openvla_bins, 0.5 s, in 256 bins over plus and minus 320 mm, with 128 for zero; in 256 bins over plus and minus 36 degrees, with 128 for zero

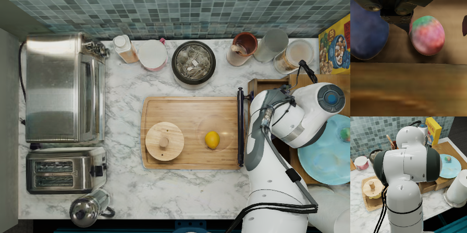R 377 -36 956, 3 2 100, 0 -100 2, 58. Camera 1051, -4 -4 -100

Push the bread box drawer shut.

85 131 121 127 128 129 172
